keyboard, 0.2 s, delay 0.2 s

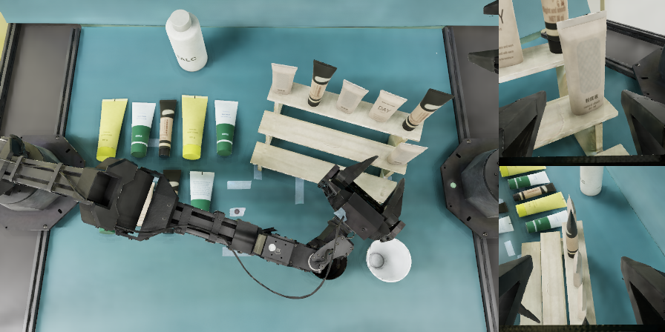R 257 374 258, -79 50 35, 41 0 91, 62. L 225 652 170, 69 6 73, 73 4 -69, 54. Camera 778, -3 96 27, 100 3 0

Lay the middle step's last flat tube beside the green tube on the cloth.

L> r1
